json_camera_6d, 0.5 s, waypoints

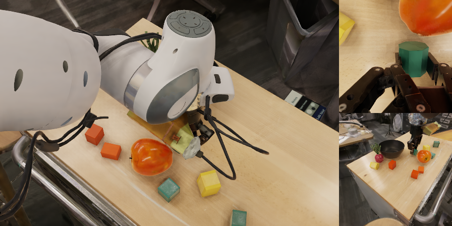R 29 58 888, 0 56 83, -78 -52 35, 37. Camera 793, 0 -56 -83
{"arm": {"position": [0.029, 0.058, 0.888], "rotation": [-0.628, 0.643, -0.439, -0.779, -0.519, 0.352], "gripper": 0.037}}

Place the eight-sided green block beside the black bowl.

{"arm": {"position": [0.029, 0.057, 0.888], "rotation": [-0.624, 0.645, -0.441, -0.781, -0.516, 0.351], "gripper": 0.050}}
